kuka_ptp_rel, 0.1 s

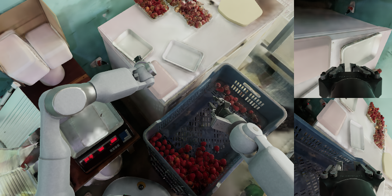R joints -91 -34 49 118 54 -22 -13, 547 -254 385, 69 23 -68, 72 -20 66, 30. L joints 136 79 -70 -73 56 -33 34, 755 111 275, 69 17 -70, 40 72 57, 15. Camera 156 -39 1283, 36 7 -93, 20 -98 0

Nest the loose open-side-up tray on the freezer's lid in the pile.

R: GRIP(30.5)
L: PTP_REL {A1 0.51, A2 -0.11, A3 -1.38, A4 1.00, A5 -2.81, A6 0.75, A7 1.27}
L: GRIP(23.9)
